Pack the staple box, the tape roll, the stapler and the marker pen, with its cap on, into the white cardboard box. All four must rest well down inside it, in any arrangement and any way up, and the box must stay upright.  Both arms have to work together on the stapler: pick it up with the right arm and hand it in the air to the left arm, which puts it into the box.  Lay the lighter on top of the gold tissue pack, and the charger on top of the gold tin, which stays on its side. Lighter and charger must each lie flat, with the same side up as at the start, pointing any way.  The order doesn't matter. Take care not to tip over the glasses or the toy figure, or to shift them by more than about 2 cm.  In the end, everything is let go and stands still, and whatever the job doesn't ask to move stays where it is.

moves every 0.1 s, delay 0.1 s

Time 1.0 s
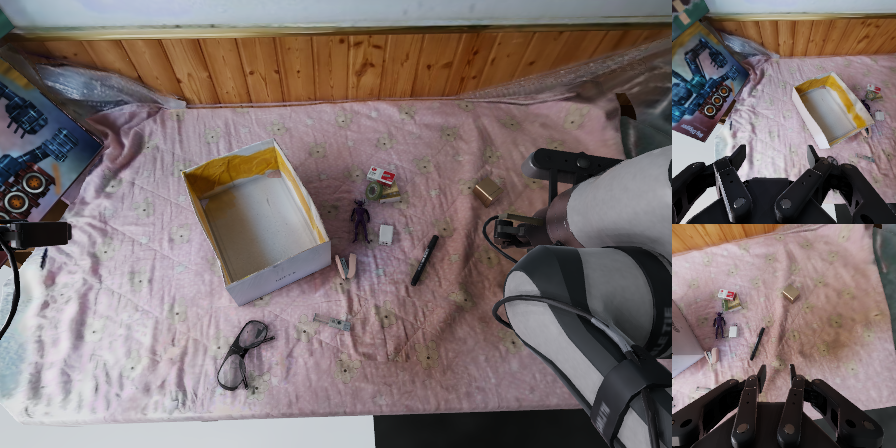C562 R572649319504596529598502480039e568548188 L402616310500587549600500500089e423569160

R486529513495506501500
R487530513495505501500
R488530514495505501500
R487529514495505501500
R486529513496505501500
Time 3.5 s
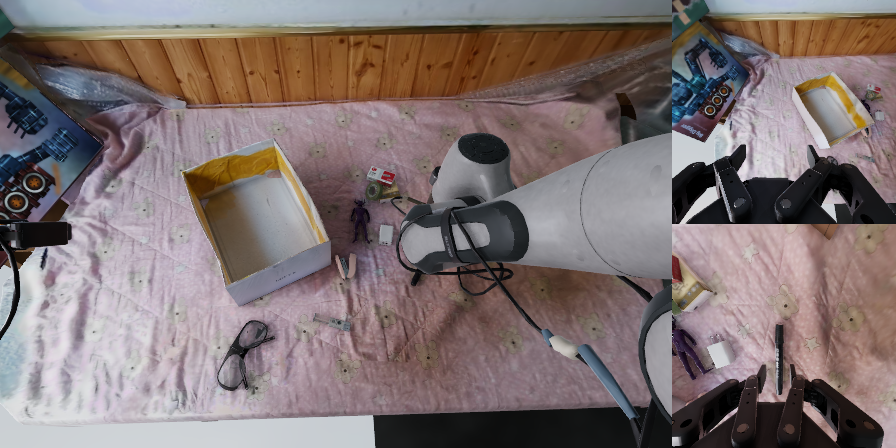C562 R551699338500600500588500452039e567549258 L402616310500587549600500500089e423569160

hold
hold
R500508500500502500500
R500514500
R500517500
R500513501
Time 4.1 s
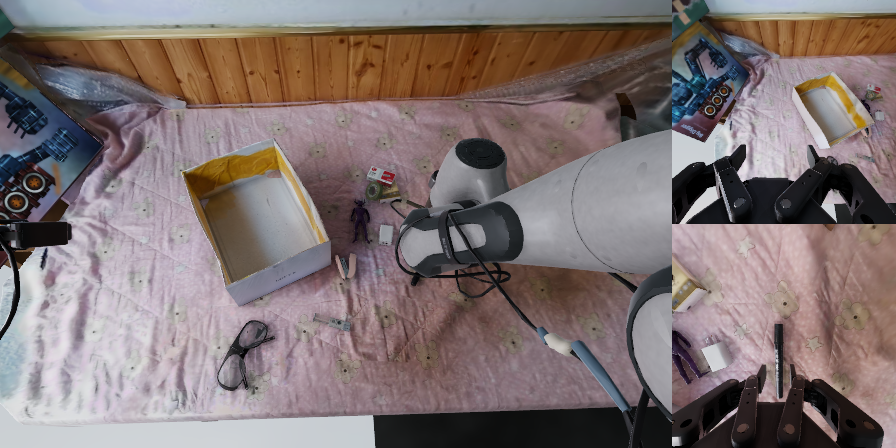C562 R551702338500600500587500450039e567550260 L402616310500587549600500500089e423569160

R500508501
R500508500
R500508500
R500507501
R500506501
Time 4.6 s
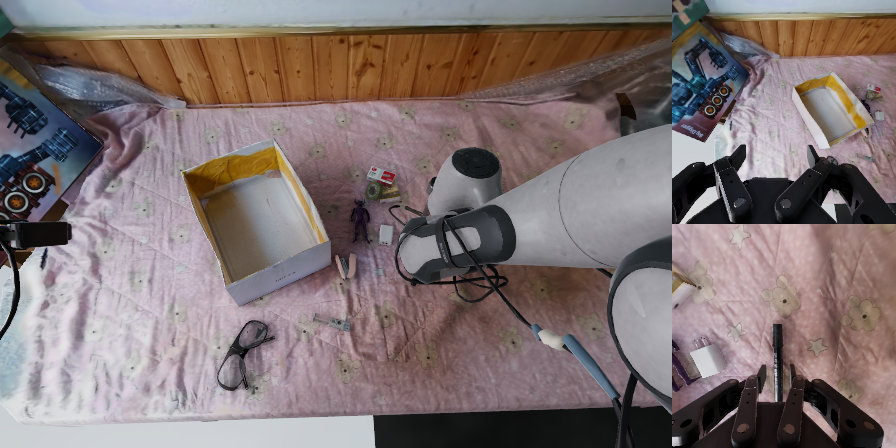C562 R551707338500600500587500450039e567552264 L402616310500587549600500500089e423569160

R500507501
R501505501
R500503501
hold
hold
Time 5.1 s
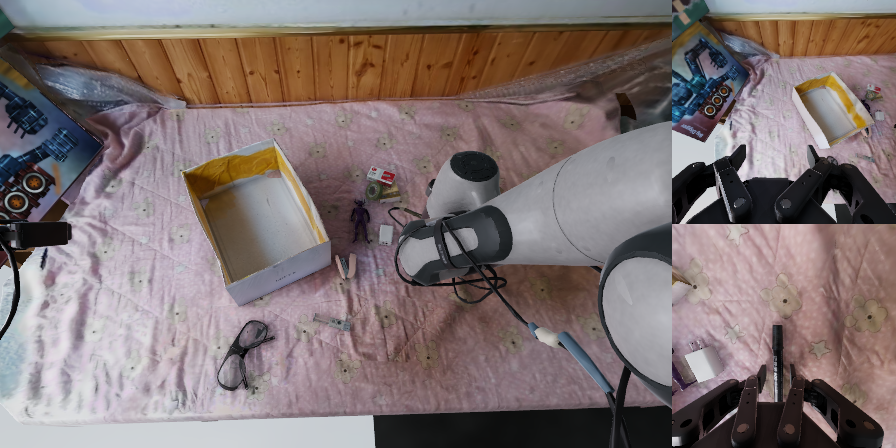C562 R551709338500600500587500450039e567553266 L402616310500587549600500500089e423569160

hold
R501500500500501500462
R500500500500501500462
R500500500500500500465
R500500500500500500474
R500500500500500500484
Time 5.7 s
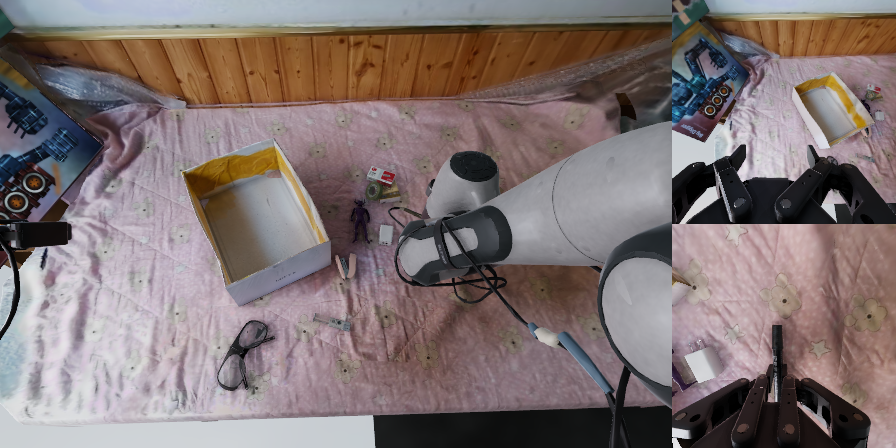C562 R551709338500600500586500450015e567553266 L402616310500587549600500500089e423569160

R500500500500500500486
R500500500500500500486
R500500500500500500486
R499493500
R499487500
R490475500499499500490
R483468500
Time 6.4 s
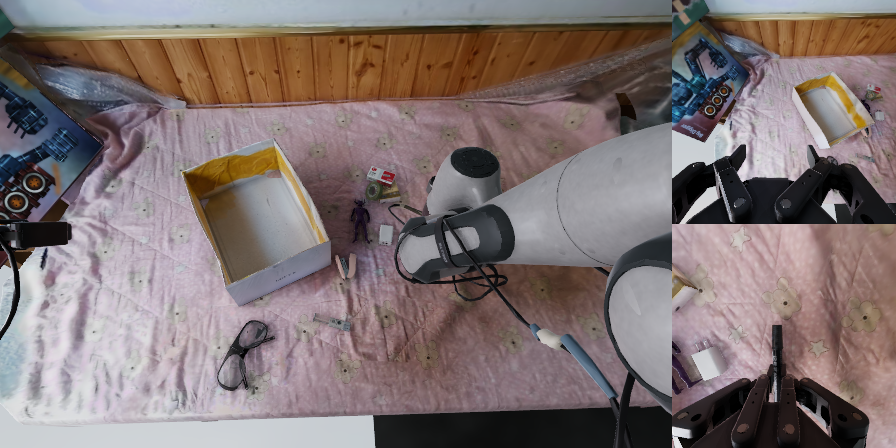C562 R550705339500600500586500450015e566552263 L402616310500587549600500500089e423569160

R466465502499498500490
R457466503500497500490
R450469503500497500490
R453468504499497500490
R454468505499497500490
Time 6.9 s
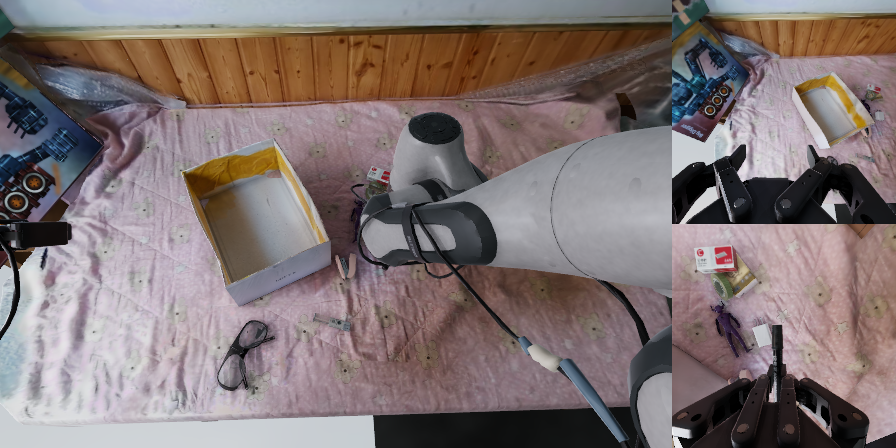C562 R528686341500600501589500455015e561547254 L402616310500587549600500500089e423569160

R452467505499497500490
R460474503499497500490
R469480503
R472488503500498500490
R467491503
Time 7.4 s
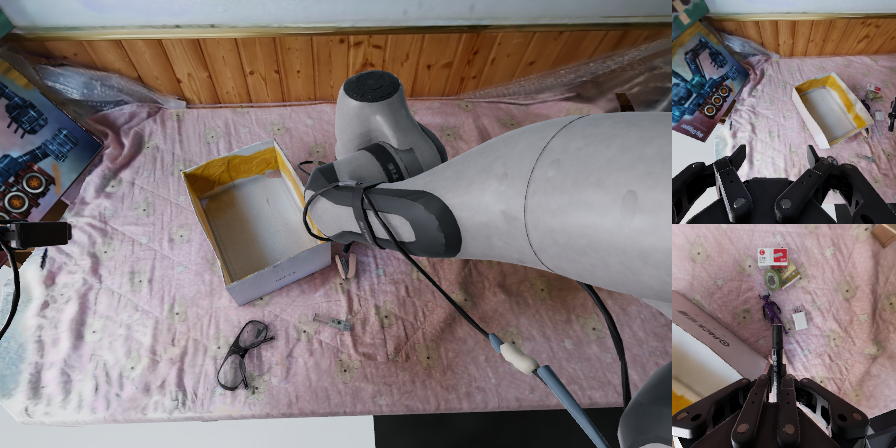C562 R508674343500600500591500459015e557547253 L402616310500587549600500500089e423569160

R465495503499498500490
R467498505499497500490
R467501506
R465501504500498500490
R465499503500497500490
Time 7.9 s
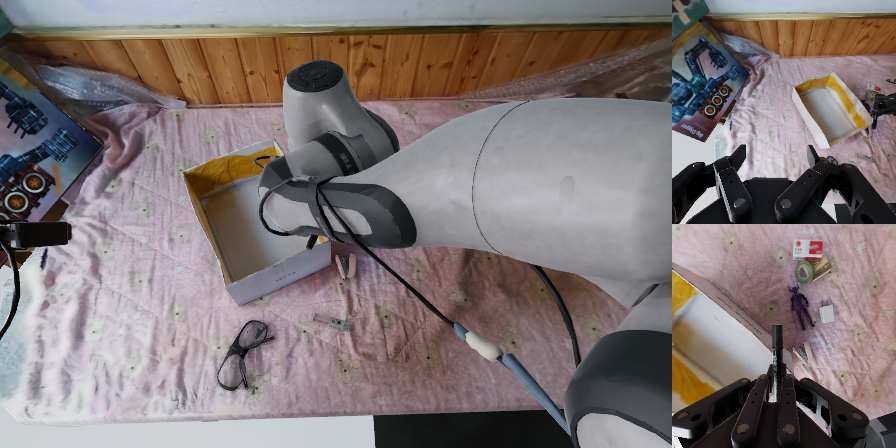C562 R489673345500600500593500463015e552551259 L402616310500587549600500500089e423569160

R466499504
R467504505499498499490
R467507505499497499490
R475518504
R483526503
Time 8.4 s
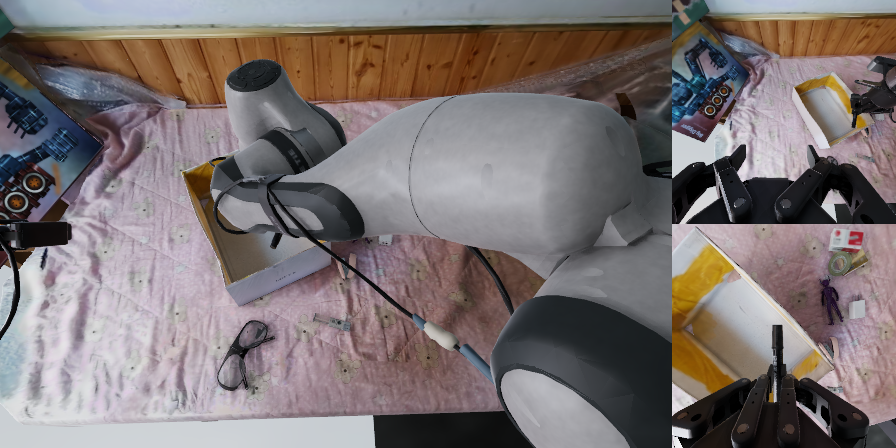C562 R472676347500600499595499467014e545558266 L402616310500587549600500500089e423569160

R491533502
R491534503501499500490
R493533502
R493531502
R496519502
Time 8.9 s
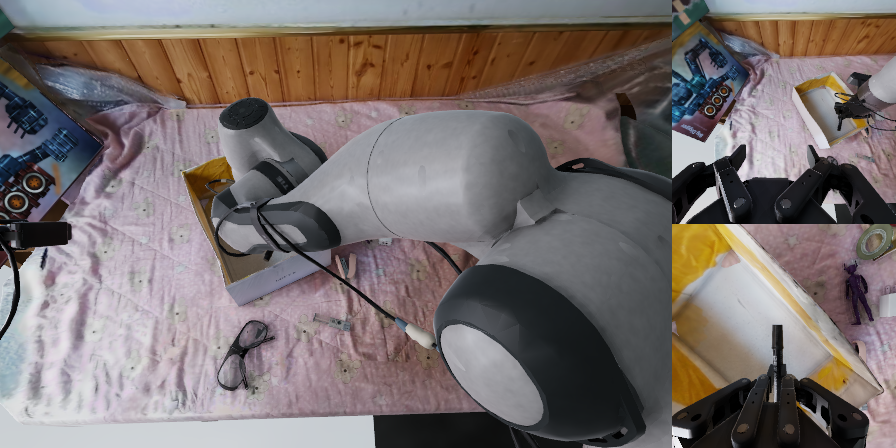C562 R469694347501600500595499468014e540565273 L402616310500587549600500500089e423569160

R497515503
R497514501
R496519501
R497516501
R499509502
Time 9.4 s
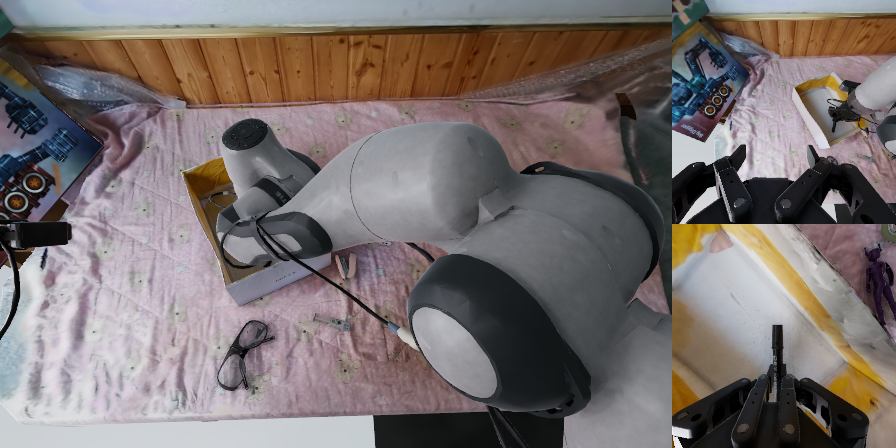C562 R467703347501600500595499468014e538570277 L402616310500587549600500500089e423569160

R499506501
R499508501
R499508501
R499506501
R499505501
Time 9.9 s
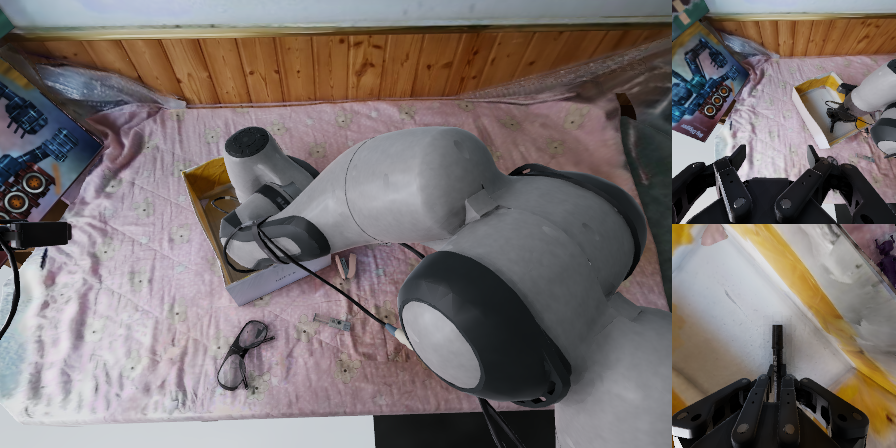C562 R467706347501600500595499468014e537573278 L402616310500587549600500500089e423569160

R499506501
R500504501
hold
hold
hold
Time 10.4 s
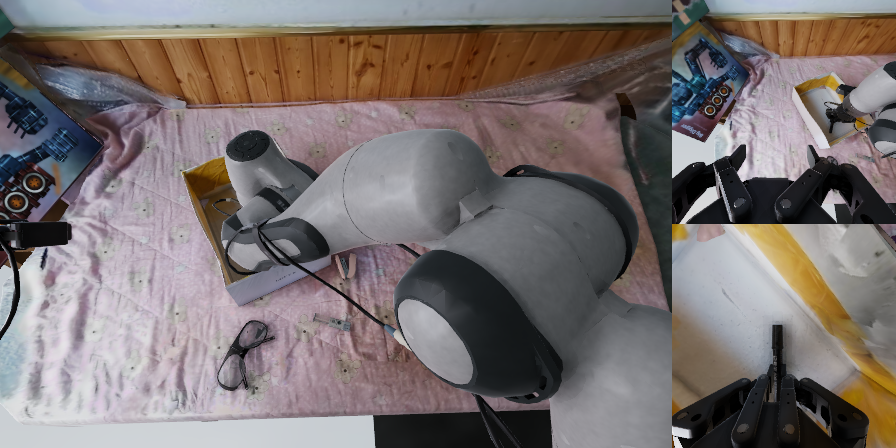C562 R467708347501600500595499468014e536573278 L402616310500587549600500500089e423569160

R500498500500499500529
R500497500500499500529
R500489500499500500529
R501481500499500501520
R505466500499500501511
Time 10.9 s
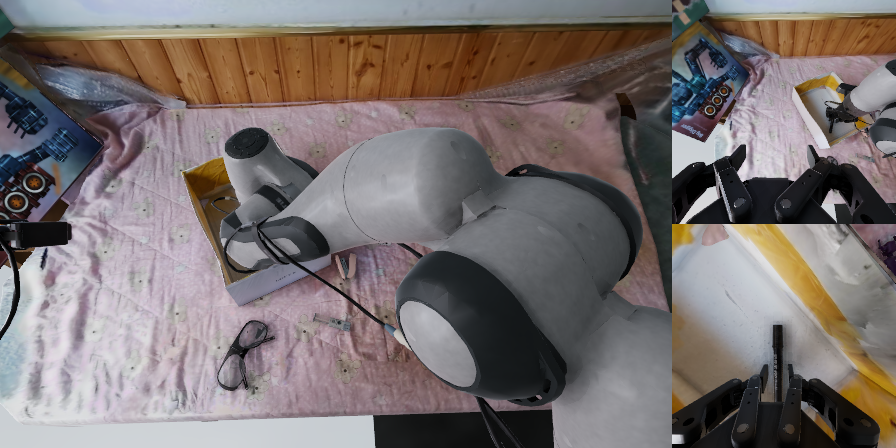C562 R467704348501600500595500469042e538571277 L402616310500587549600500500089e423569160

R510458499498499501500
R516451499497499501500
R519448501496499501500
R531454503495498501500
R537460503494498502500
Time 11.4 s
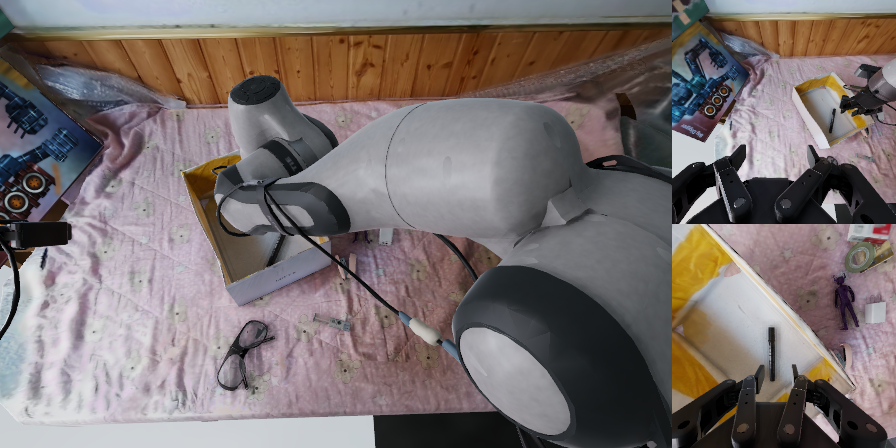C562 R474681349500600497595499470044e544561270 L402616310500587549600500500089e423569160

R538480504494498503500
R534494503495498502500
R531503502495498502500
R532501504495498502500
R534500505495498502500
